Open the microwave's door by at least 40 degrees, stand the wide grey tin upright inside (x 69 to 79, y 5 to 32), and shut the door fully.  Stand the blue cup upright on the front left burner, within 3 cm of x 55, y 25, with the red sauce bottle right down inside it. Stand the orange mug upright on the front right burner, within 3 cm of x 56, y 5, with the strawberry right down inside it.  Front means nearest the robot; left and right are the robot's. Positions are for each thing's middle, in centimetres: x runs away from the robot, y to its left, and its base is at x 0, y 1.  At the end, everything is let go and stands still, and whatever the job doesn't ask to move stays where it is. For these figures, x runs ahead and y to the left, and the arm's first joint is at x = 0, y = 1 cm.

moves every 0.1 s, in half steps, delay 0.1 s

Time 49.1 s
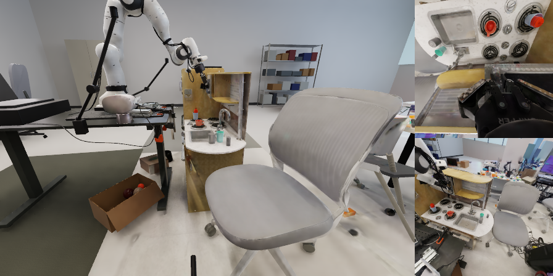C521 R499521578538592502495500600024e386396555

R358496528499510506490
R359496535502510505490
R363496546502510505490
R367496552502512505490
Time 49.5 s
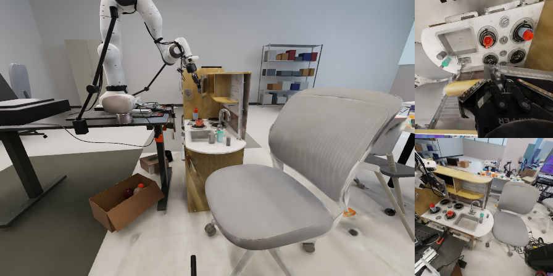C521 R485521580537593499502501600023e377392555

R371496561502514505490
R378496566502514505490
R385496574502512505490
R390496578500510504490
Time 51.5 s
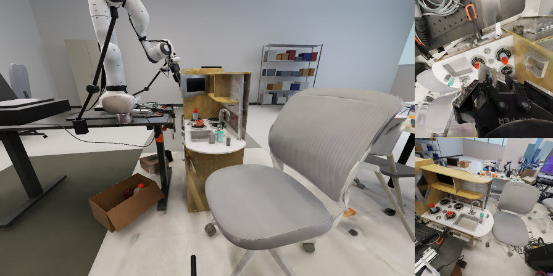C521 R448521603532595494519500598049e358386555

R500500491
R500500491
R499500493
R498500495
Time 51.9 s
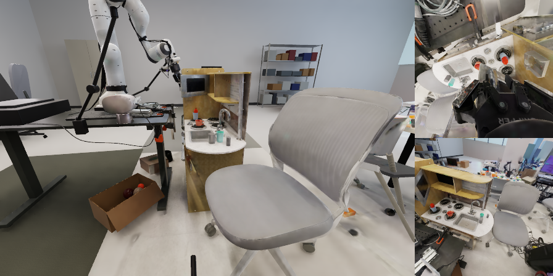C521 R448521603531595494520499598049e358386555

hold
hold
hold
hold
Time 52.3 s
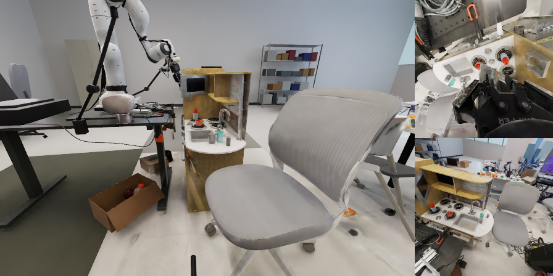C521 R448521603531595494519500598049e357386555

R471494504
R443490508
R419480508501500503500
R405468504503500504500
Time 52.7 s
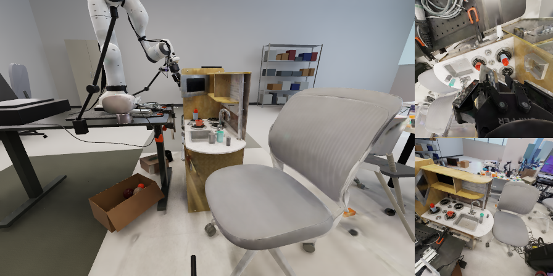C521 R446521603531595493519501598049e356386555

R423442490507498514500
R445420476511496523500
R480394462516492536500
R506378454521488545500
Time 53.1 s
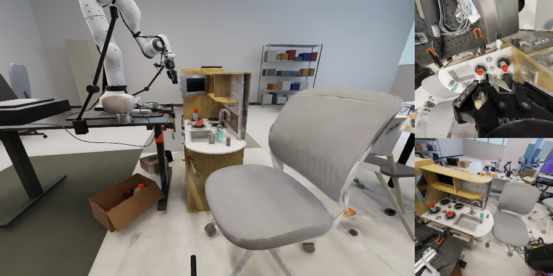C521 R435516603524597494519501598049e345385549

R538378447523486549505
R565384442526484548505
R600430426527482531506
R629472411528484516500
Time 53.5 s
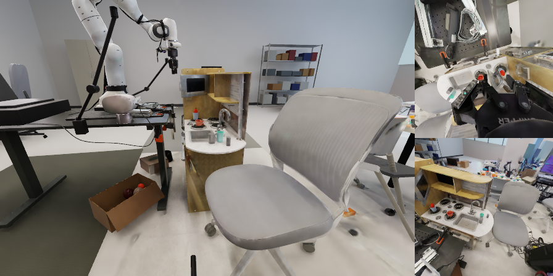C521 R438495592498600509513492599054e340385538

R645528396526488497500
R650564385525492485500
R649588383522498473505
R648598380519504465505
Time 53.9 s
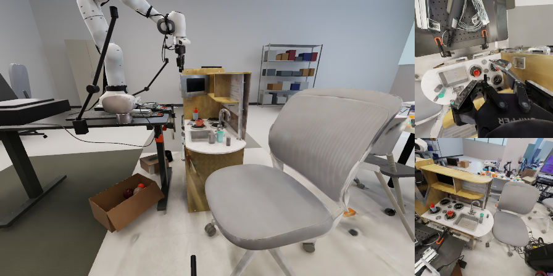C521 R454494578497596528505472596057e348385538

R635600385515508463505
R621598389513510464500
R606592398507510468500
R597584402502510472500
